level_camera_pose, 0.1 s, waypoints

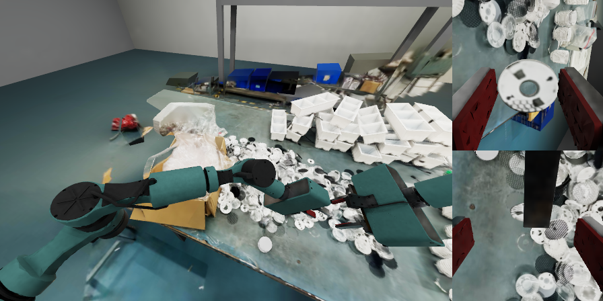R 299 399 153, -40 90 15, 19 -7 98, 56. L 271 439 170, 83 53 -16, 51 -84 -16, 32. Base. Camera 601, 0 72 70, 100 0 0
R575600288460590515519493598056 L568610292583553484551416484032 B500500500

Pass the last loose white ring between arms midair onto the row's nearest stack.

R571609291460591515519493598055 L568610292583554484551416483028 B500500498
